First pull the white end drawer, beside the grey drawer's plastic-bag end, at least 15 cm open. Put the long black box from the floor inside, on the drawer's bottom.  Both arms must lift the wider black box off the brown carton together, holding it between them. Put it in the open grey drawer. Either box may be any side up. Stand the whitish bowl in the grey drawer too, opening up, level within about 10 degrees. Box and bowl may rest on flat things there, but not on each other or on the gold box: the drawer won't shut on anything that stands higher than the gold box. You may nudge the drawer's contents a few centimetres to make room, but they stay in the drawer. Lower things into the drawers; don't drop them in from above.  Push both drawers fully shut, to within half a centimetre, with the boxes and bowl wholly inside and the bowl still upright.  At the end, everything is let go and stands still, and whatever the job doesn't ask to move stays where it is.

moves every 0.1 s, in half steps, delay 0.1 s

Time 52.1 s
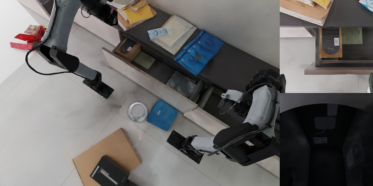C572 R632663282541588478557494582076 L459626392528588539583499444098

R540554471488500486490
R528558477489500488490
R525560481492500488490
R527562482494502487490
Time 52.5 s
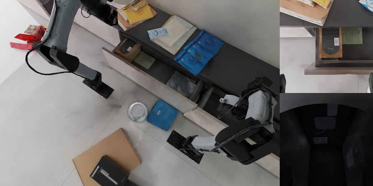C572 R636676280542588477556495583076 L459626392528588539583499444098

R524564482495502489490
R524564482495502489490
R524566482495502489490
R524566482495502489490
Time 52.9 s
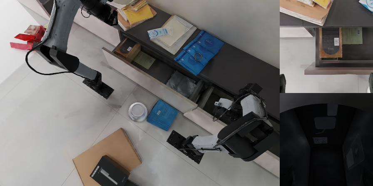C572 R637690279542588478556494583076 L459626392528588539583499444098

R524564482495502489490
R518558476492504491490
R511548473488504493490
R512526475490504492490
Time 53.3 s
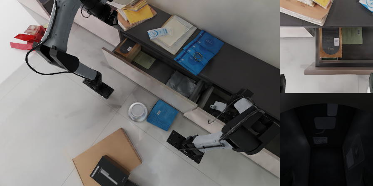C572 R637704278541588478556495583076 L459626392528588539583499444098

R518516483492504488490
R524512489494502484490
R523508487493502486490
R518510483492504488490
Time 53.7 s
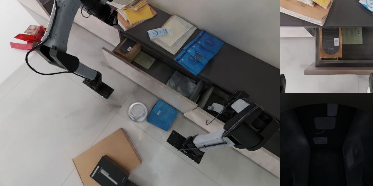C572 R636709277541588477556496583076 L459626392528588539583499444098

R515516483493504490490
R513520484493504490490
R511518483493504493490
R509506484493504493490
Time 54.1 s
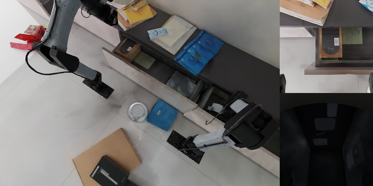C572 R638710278544587477555494583076 L459626392528588539583499444098

R511496488492504491490
R511496488492504491517
R511496488492504491517
R511496488493504493511
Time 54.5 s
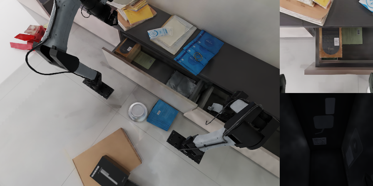C572 R639710278545587478555492583086 L459626392528588539583499444098

R505500482489504495500
R503502483492504496500
R504502485492502496500
R504502485491502497500
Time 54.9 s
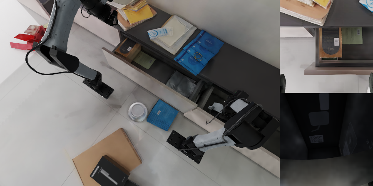C572 R639709278546586478556491582091 L459626392528588539583499444098

R503502486491502497500
R503502486491502497500
R503502486493502497500
R503502486493502497500
R503502486493502497500
R503502486493502497500
R503502486493502497500
R503502486493502497500
